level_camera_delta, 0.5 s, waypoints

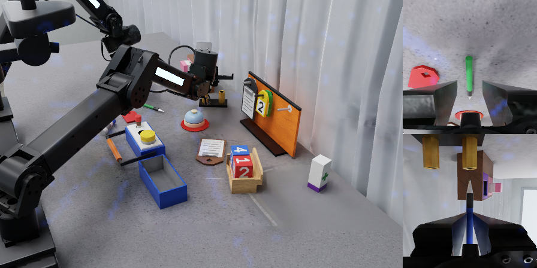R 12 495 1160, 5 22 97, -100 1 5, 9. L -203 570 1171, 41 86 -29, 56 0 83, 32. Camera 611, 0 53 85, 100 0 0

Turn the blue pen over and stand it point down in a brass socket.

R500510500500500500491 L500500500500500500501
